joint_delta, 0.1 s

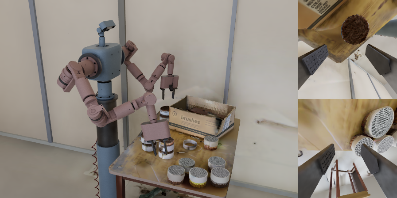R joints -40 60 52 -87 39 102 -68, 541 -373 136, 26 -7 -96, 96 15 25, 56. L joints 41 100 57 106 50 -139 -77, 354 407 178, -5 -2 -100, -72 -69 6, 82. Camera 941 -1679 953, -32 88 -34, 94 34 0

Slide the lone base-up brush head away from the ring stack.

R509492467534511429338500
